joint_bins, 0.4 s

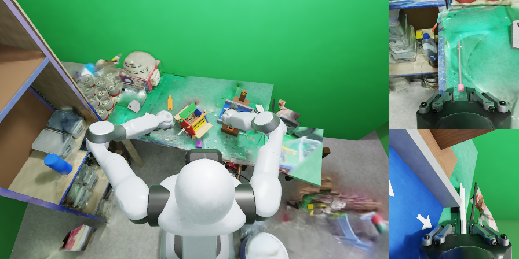R joints 21 71 -108 58 126 -35 66, 649 -435 19, 39 -79 -47, 6 -49 87, 20. L joints -20 -52 83 -84 -151 -41 -81, 527 336 15, 19 55 -81, 95 -32 0, 23. Camera -128 30 1247, 48 -2 -88, -2 -100 1

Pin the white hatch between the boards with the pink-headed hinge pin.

130 132 118 126 132 132 123 0 129 128 128 129 129 127 130 0
